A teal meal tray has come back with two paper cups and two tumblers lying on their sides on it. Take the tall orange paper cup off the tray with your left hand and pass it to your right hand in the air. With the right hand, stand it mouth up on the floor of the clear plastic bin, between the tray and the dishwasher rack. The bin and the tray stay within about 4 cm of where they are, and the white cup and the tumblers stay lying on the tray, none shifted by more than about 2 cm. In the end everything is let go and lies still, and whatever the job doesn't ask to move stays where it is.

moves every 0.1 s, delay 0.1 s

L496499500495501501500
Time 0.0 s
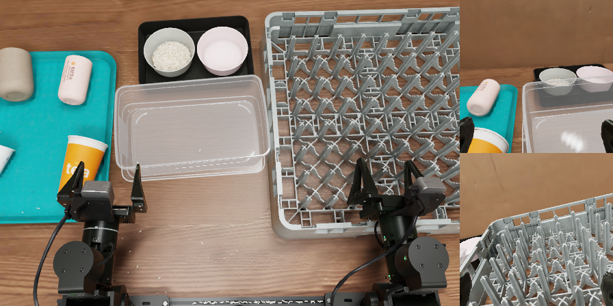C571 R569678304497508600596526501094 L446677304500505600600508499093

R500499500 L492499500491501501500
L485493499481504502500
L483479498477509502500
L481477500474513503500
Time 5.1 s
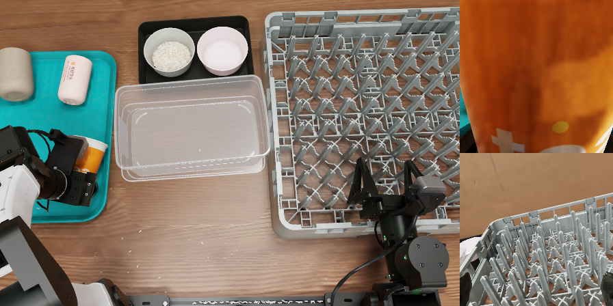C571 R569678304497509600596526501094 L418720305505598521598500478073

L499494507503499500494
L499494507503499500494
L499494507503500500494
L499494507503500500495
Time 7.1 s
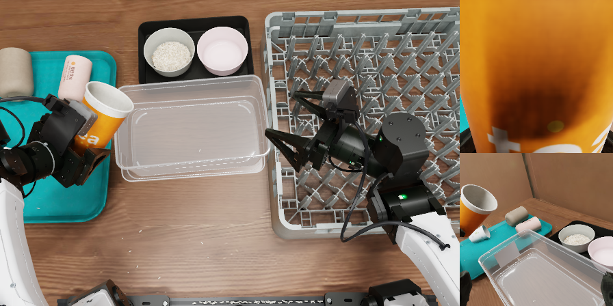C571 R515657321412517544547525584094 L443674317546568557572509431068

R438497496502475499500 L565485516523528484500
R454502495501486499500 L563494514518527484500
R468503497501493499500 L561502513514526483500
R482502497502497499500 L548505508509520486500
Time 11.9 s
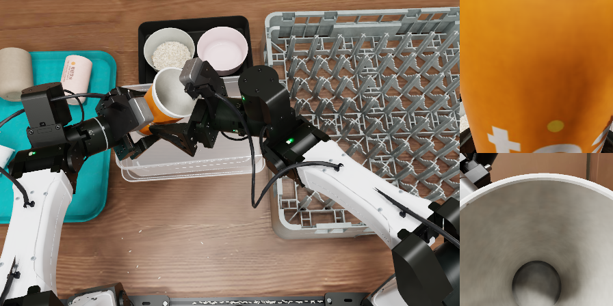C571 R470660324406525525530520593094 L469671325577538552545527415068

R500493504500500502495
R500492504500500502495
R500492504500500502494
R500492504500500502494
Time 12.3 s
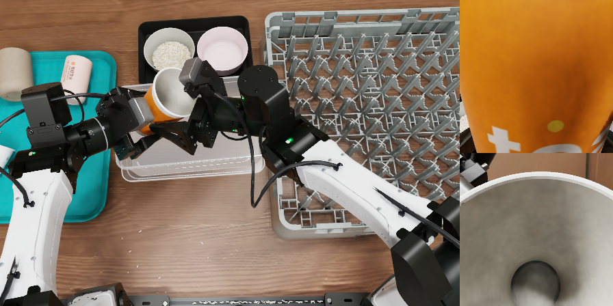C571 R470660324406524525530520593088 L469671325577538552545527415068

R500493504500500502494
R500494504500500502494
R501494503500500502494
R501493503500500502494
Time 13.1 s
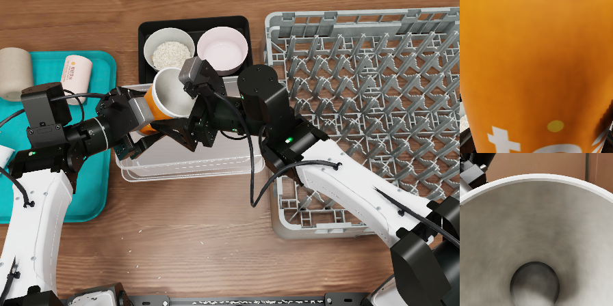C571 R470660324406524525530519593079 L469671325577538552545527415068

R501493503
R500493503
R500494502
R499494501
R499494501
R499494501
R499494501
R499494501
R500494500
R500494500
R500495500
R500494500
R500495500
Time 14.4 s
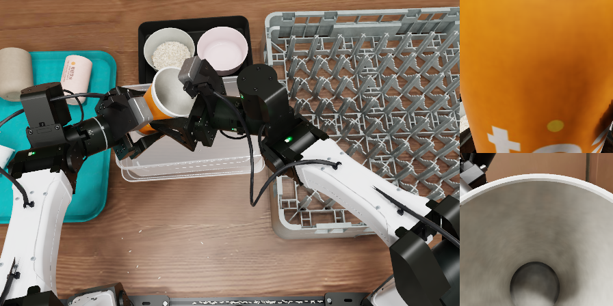C571 R470660324406524525530520593079 L469670326576538552545527415068

R500495500 L500501499499500500525
R500495500 L500501499499500500525
R501498500 L500501500499500500513
R502503500
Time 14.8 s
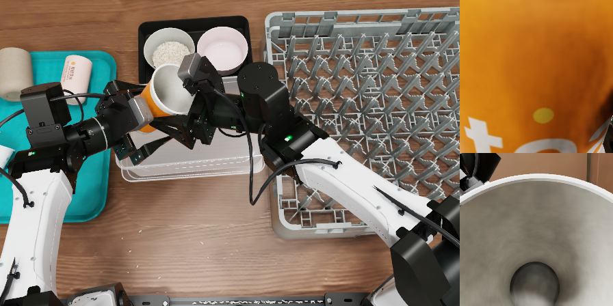C571 R469658325406522524529521594079 L469670326576538552544528415092

R502503500
R502503500
R502503500 L495492496501500499500
R502503500 L491483492503501499500
R505507504501500498500 L479477487505498499500
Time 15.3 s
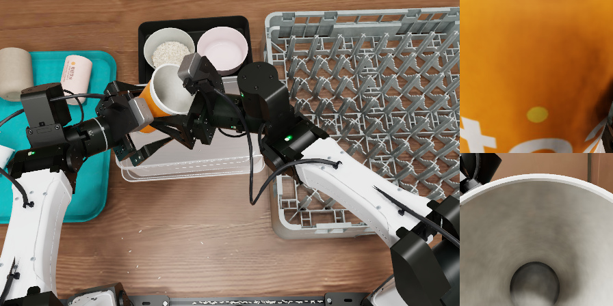C571 R469657324405522524529521593079 L469670324577538551544526414092

R509511508501500496500 L466475484506495500500
R514522515501499489500 L457478483505492500500
R517532520501497482500 L454480486506491501500
R517539524505496474500 L454489493505491501500
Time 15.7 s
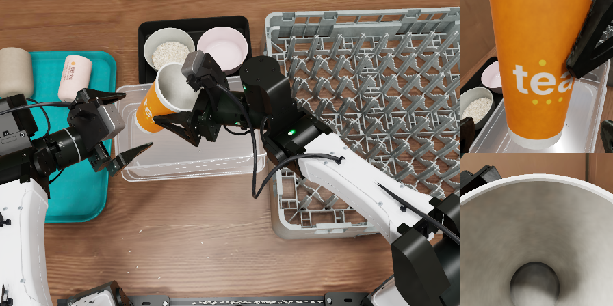C571 R472662327407530523530523593079 L458664319573537557551524418092

R517540525509496470500 L456497499503491500500
R515543523512494469500 L466501502502494499500
R514547523513493469500 L475503502501496499500
R513552522512494477500 L488504500500498501500
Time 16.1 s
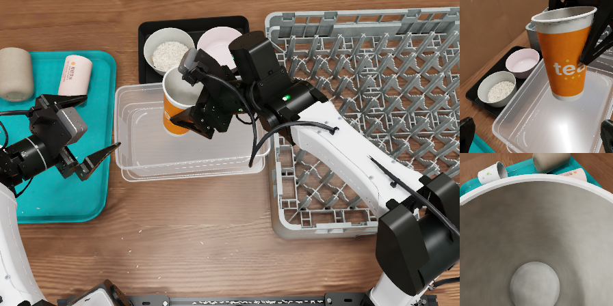C571 R477675332421558517532516593079 L445662318567536565559526424092

R512554520512496484500 L495505499499498502500
R511551513508497490500 L497506499
R511550505504498493500 L497506499
R512551498500499494500 L497505499
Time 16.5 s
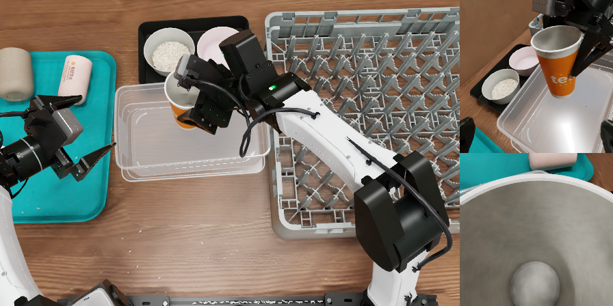C571 R477687339428566522530501595079 L443662318566537565559527424092

R512550495498500494500 L497505499
R511541494497500494500 L498505499
R511533494497500495500 L498505499
R509525493497499495500 L498505499
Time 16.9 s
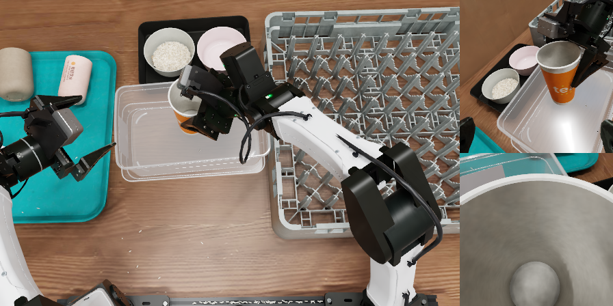C571 R478696339429567522529500596079 L443662318566537565559527424092

R507523490497499496500 L498505499
R507521491497499496500 L498505499
R507521491497499496500 L498505499
R507521491497499496500 L498505498
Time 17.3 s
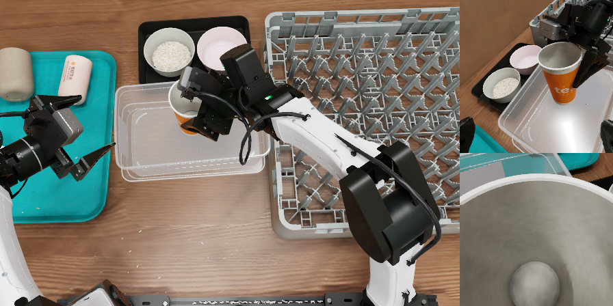C571 R478697339429567522529500596079 L443662318566537566559528425092

R507521491497499496500 L499504498
R507521491497499496500 L499504498
R507521491497499496500 L499504498
R507521491497499496500 L499504498
R506516493498499496500 L499504498
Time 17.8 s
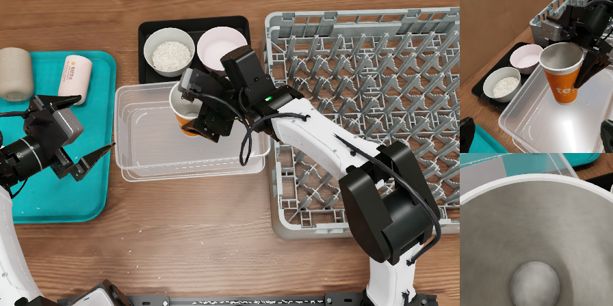C571 R479699338430568520529501596079 L443662318565538566559528425092

R504510496499499497500 L499504499
R502504498 L500503499
R502503498 L500502499
R502503498 L500502499
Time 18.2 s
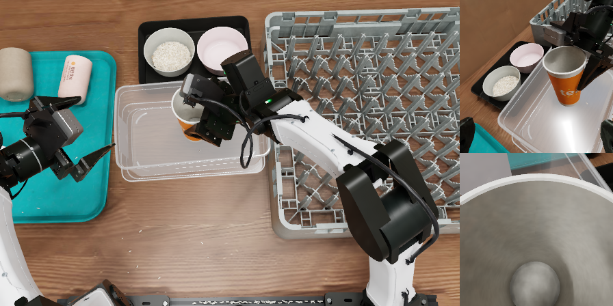C571 R479701338430569520528501596079 L443663318565538566560527425092

R502503498 L500502499
R501502499 L500502499
hold
hold
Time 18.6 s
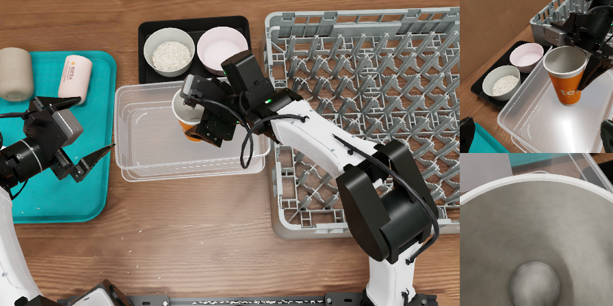C571 R480702337431570519528501596079 L443663318565538566560527425092

hold
R500500500500500500514
R500500500500500500514
R504488499501500501508
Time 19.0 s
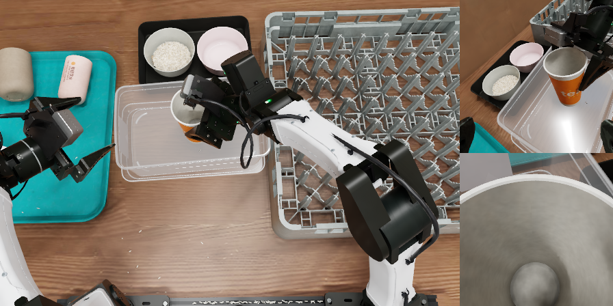C571 R480702337431570519528501596092 L443663318565538566560527425092

R508476498502499503500
R514462498503499503500
R519445498505500505500
R522427497507499506500
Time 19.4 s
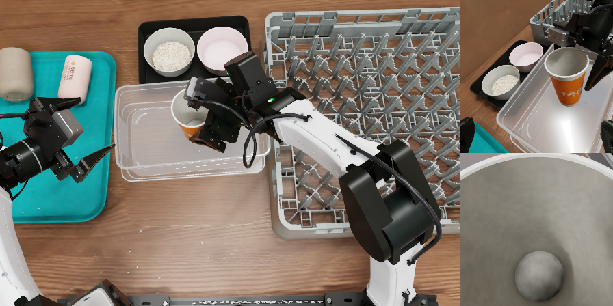C571 R484700336433572517529504596092 L443663317565538566560527425092

R525420494508499507500
R529430486506498506500
R532439481505498505500
R533448474504498505500
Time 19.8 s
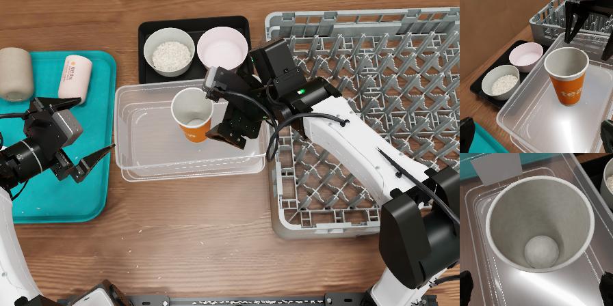C571 R493686332433572518530504595092 L443663317565538566560527425092

R534456470504498505500
R526467474504498505500
R518474479505498505500
R507484489504498503500
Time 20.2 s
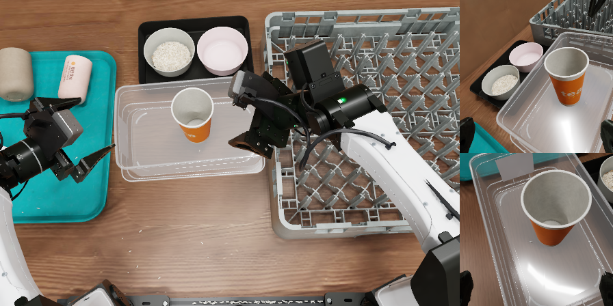C571 R504676323432571519529503596092 L443663317565538566560527425092

R501491497502499502500
R500491500
R500491500
R500491500
R500491500
R500491500
R500491500
R500491500
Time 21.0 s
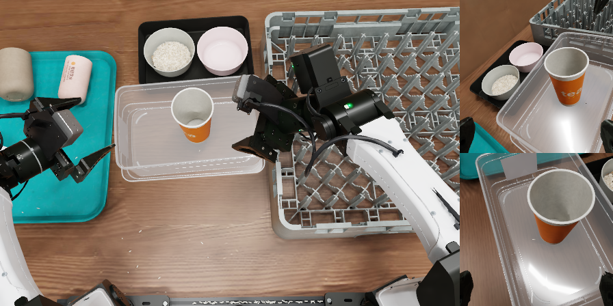C571 R504676322432571518529503596092 L443663317565538566560527425092

R500491500
R499492500
R499492500
R500493500
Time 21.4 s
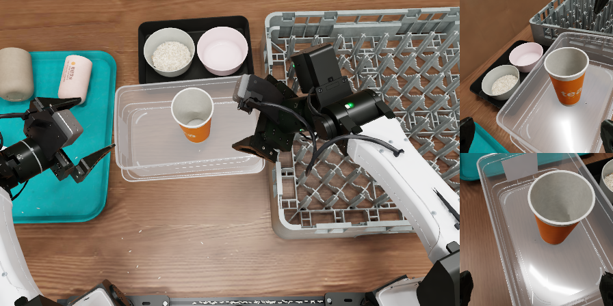C571 R504675322431570518528503596092 L443663317565538566560526425092

R500493500
R500493501
R500493501
R500493501
R500493500
R500493501
R499494501
R499495501
R499494501
R499495501
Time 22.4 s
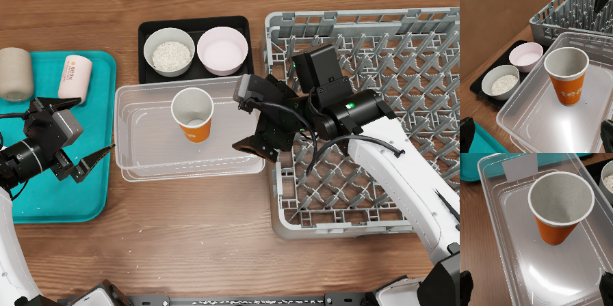C571 R504675322431570518528503596092 L443663317565538566560526425092

R499494501
R499495500
R499494501
R499495501
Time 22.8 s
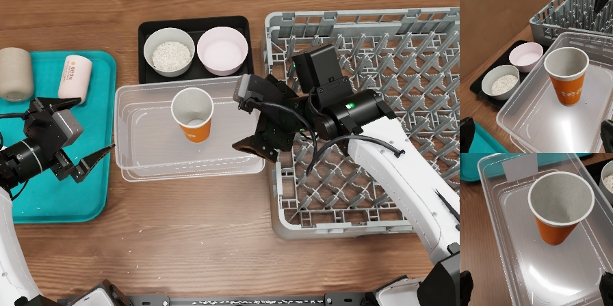C571 R504675322431570518528503596092 L443663317565538566560526425092

R499494501
R499495501
R499495501
R499495501
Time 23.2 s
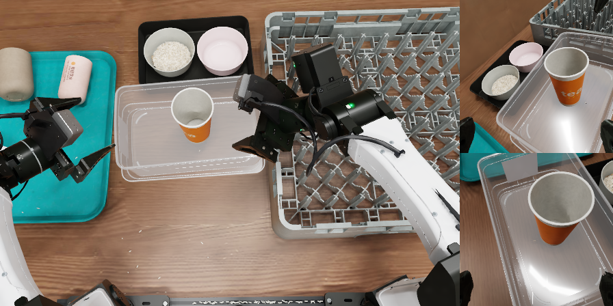C571 R504675322431570518528503596092 L443663317565538566560526425092

R499494501
R499494501
R499495501
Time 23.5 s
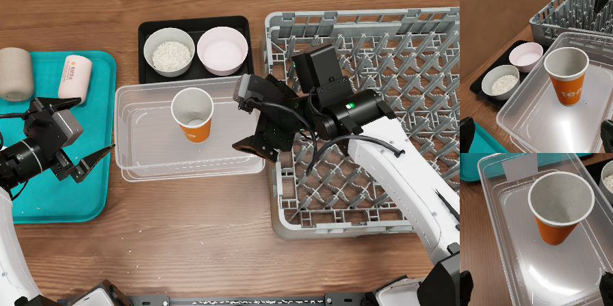C571 R504675322431570518528503596092 L443663317565538566560526425092

R500495501
R499495501
R499495501
R499495501
R499495501
done
